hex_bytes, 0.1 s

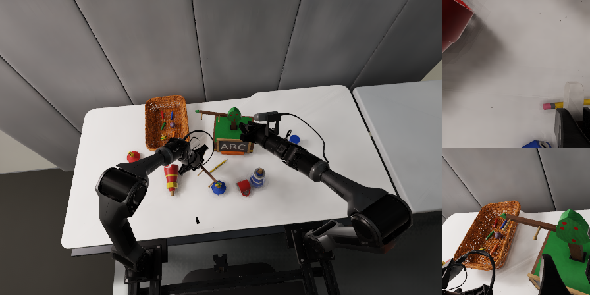R 77 709 460, -55 39 74, 82 41 39, 31. L -103 902 401, 18 97 18, 70 -26 67, 9. Camera 982, -1 88 47, 100 1 0

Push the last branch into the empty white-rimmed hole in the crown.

74B81B7CB8797A4879AE17C88817D276D78F648FFF
